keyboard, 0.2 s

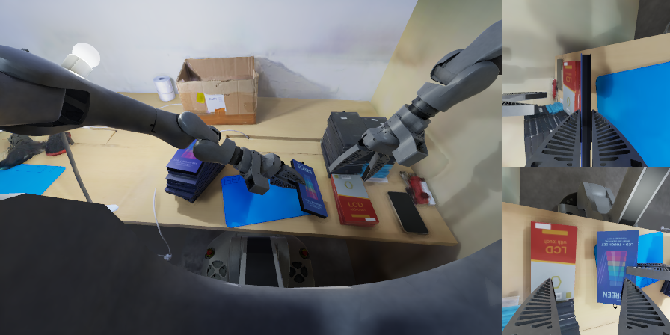R 310 487 424, -35 94 3, -94 -35 -2, 119. L 162 541 425, 84 54 2, -54 84 -1, 18. Base. Head 0 47. Camera 623, 0 73 68, 100 0 0

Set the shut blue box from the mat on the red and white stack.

R> d14 r2 s3 k1 e1 l2 L> d2 r6 s5 e1 x4
